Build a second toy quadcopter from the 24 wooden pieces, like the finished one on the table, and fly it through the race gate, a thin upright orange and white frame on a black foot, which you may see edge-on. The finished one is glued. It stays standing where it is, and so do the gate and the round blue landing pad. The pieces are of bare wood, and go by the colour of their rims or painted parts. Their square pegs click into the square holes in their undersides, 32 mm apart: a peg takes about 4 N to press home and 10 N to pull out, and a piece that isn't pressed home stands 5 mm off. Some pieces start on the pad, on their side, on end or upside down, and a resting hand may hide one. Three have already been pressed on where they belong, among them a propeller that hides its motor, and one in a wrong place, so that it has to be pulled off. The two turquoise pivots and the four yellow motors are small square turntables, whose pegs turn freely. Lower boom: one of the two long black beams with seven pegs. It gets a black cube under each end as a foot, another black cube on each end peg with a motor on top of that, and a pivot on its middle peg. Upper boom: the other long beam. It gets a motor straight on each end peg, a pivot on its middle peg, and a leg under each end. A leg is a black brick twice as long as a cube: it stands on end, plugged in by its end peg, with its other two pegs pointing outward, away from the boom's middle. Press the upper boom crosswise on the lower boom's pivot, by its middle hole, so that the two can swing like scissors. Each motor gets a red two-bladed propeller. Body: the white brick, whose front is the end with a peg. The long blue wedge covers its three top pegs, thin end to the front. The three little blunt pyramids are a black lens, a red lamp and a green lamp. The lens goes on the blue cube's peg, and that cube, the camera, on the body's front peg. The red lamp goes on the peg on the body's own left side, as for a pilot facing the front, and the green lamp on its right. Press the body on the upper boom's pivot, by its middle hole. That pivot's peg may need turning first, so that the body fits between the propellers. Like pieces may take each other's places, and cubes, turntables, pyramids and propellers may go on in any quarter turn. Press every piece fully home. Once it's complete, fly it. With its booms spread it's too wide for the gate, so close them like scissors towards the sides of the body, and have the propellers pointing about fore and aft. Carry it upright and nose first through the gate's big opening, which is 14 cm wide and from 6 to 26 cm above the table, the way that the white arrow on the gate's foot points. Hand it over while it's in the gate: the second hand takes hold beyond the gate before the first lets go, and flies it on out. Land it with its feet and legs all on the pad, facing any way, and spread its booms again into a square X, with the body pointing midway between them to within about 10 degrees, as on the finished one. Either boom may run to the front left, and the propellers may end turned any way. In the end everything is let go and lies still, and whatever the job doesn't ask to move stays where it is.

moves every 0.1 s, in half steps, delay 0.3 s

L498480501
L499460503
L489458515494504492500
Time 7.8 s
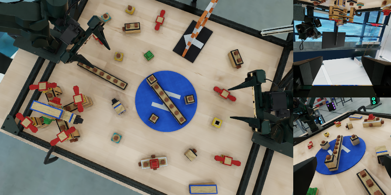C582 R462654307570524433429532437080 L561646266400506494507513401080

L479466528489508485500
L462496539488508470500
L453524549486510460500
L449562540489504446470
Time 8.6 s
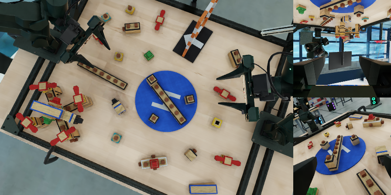C582 R462654307570524433429532437080 L551643275405532499502502400070

L478614494511476433500
L480588493509482458500
L480564493504490479500
L487534495501498493500
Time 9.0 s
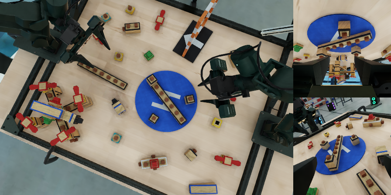C582 R462654307570524433429532437080 L544665277433573492513501401050

L495512498
hold
hold
L490518497
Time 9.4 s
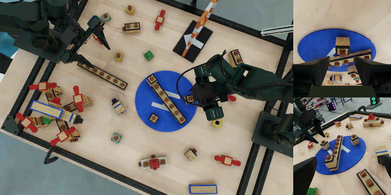C582 R462654307570524433429532437080 L541679276450586490521501402050

L481536497
L479540496498498501492
L482538494498498501492
L490520497500500500474
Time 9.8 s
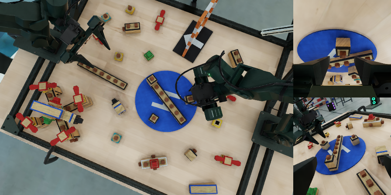C582 R462654307570524433429532437080 L539681276450586490521501402050

L497508497499500498478
L500502500499500498486
L501502502500500500491
L502502499500500500491
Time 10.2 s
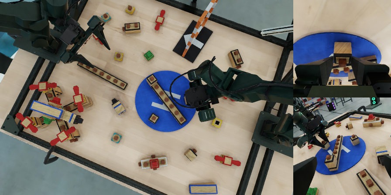C582 R462654307570524433429532437080 L536686275450586489522501402035

L502502499500500500491
L499484498
L499466498
L479444487499504498490
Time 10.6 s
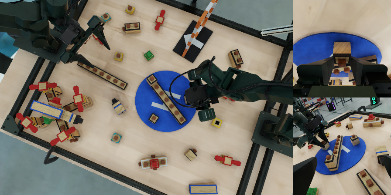C582 R462654307570524433429532437080 L536686275450586489522500402031

L461432473501508497490
L444438454501512497490
L437450441499514498490
L433482432498516501490
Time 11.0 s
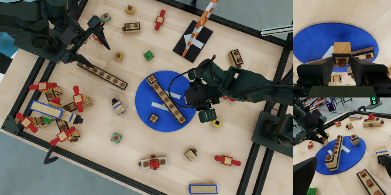C582 R462654307570524433429532437080 L534679273451587490521500402031

L436512427499516503490
L446536431500514504490
L455544436498512505490
L473546461499506503490
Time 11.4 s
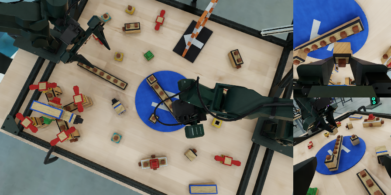C582 R462654307570524433429532437080 L522672261451587494511500401031

L489542483
L498524496
L500508500
hold
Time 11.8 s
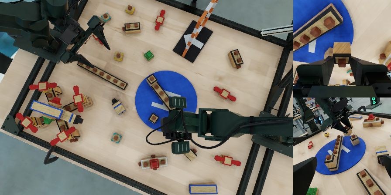C582 R462654307570524433429532437080 L514681250449586497504499400031

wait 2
R502482499 L498508501
R503464501 L499520503500502500490
R507456506495486513500 L501522502
R509458507492474527500 L500516500
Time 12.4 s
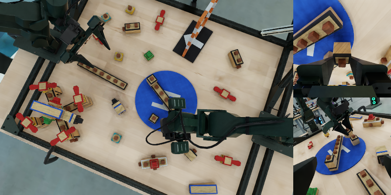C582 R462654307570524433429532437080 L514683250449586497505500400031

R507476517488456539500 L500508500
R504488524487446542500
R498500531485444538500 L502502499500500500519
R492498538487444531500 L502502499500500500519
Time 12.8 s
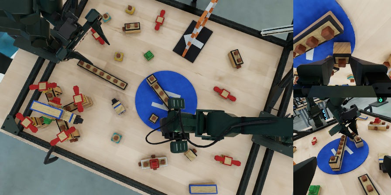C582 R463646308574531441434522428080 L514686250449586498504500400031

R489498531493458520500 L511484500500500500515
R490494523494470511500 L519464503
R496496512497484503500 L510446504499516498500
R498498505 L497434510498532494500
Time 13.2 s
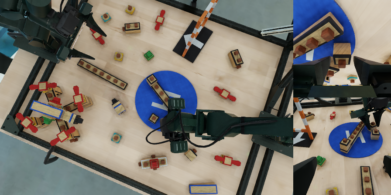C582 R462646313581546464458503409080 L514687250449586498504500400047

L473440513498552496500
L457452517497566499500
L452486515499566503500
L454512514500560506500
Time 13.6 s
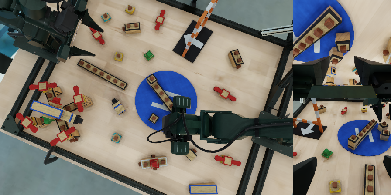C582 R461645317584549475472500404080 L515676252451587505489499401049

L464536513502536504500
L469540515502518504500
L482526509
L493508503
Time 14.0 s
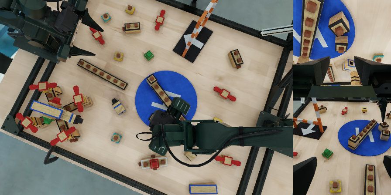C582 R461645317584549475472500404080 L506674255456587525449499414049

hold
hold
hold
hold
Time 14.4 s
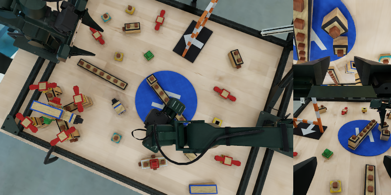C582 R461645317584549475472500404080 L503679256457586527445499416049

L492518506
L483534511
L481538512500500500492
L481534512498498501492
L490520506498498501474
L496506502500500500478
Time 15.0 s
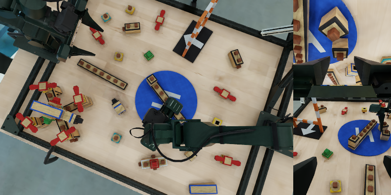C582 R461645317584549475472500404080 L501683258457586528445499416048

L499500498500500500487
L500498500500500500490
L500500500500500500490
L500500500500500500490
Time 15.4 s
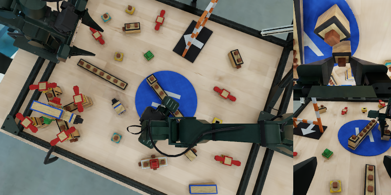C582 R461645317584549475472500404080 L499687259457586527446499416031

L501482502
L501466502
L517448521500490496490
L536442539500482494490
L561444564498470490490
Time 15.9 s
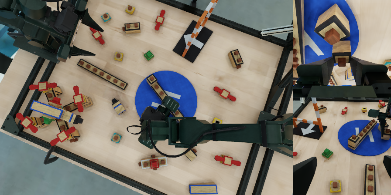C582 R461645317584549475472500404080 L500686259457586527446499416031

L574450569498462490490
L559470575498458494490
L538486573497458499490
L510510587499460503490
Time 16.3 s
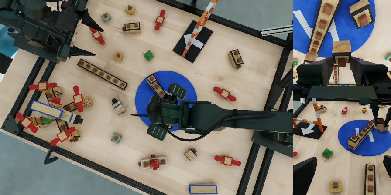C582 R461645317584549475472500404080 L508674268458588520458500409031

L487524596503458507490
L482540594504464509490
L485546584504470509490
L491542551503484507490
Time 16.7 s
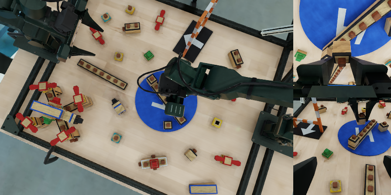C582 R461645317584549475472500404080 L514672285455589506486499401031

L496538523502492504490
L496522502
L500508500
hold
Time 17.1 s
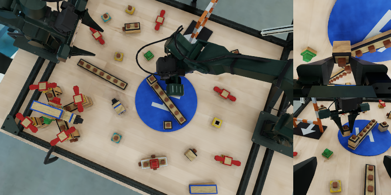C582 R461645317584549475472500404080 L512681298449586499503501400031

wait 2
L502510499
L503518501
L500520500
L499516498
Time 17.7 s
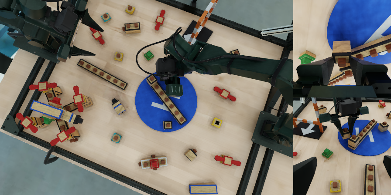C582 R461645317584549475472500404080 L512683299449586498503500400031

L499508498
L499504498
L500500500501500502519
L500500500501500502519
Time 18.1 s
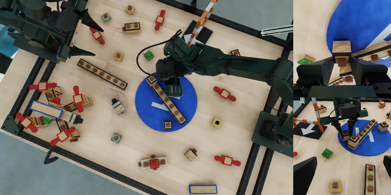C582 R461645317584549475472500404080 L512686299449586498503500400031

L499480498500502500515
L499458498
L495422478496518495500
L497402460493534488500
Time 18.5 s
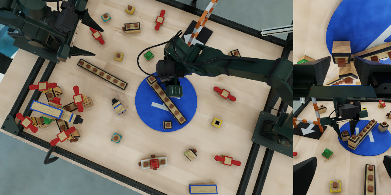C582 R461645317584549475472500404080 L512686298449586498503500400048

L502396441494550485500
L512402435496558484500
L516440433498558490500
L516472439500558496500
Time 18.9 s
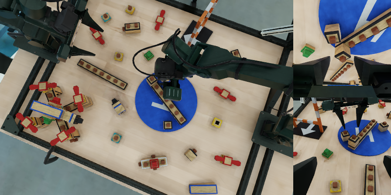C582 R461645317584549475472500404080 L511673294453588502492498400049

L518524445505558502500
L519554447507560506500
L520580455509558511500
L521586461511552515500
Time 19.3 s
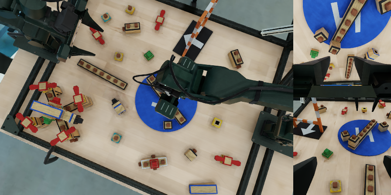C582 R461645317584549475472500404080 L514661280464591520450499413049

L509570485506532510500
L497552503502514506500
L493524509
L499510503
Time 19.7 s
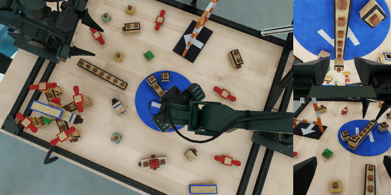C582 R461645317584549475472500404080 L518675272469587538422499438049

hold
hold
L495518509
L487534516
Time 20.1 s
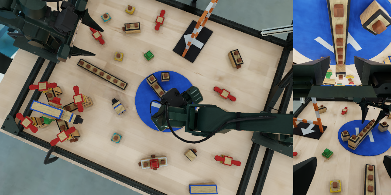C582 R461645317584549475472500404080 L517680273469586540420498440049

L488540518499500498493
L490536517500500500493
L491520510500500500474
L496506502500500500478
L497500499500500500486
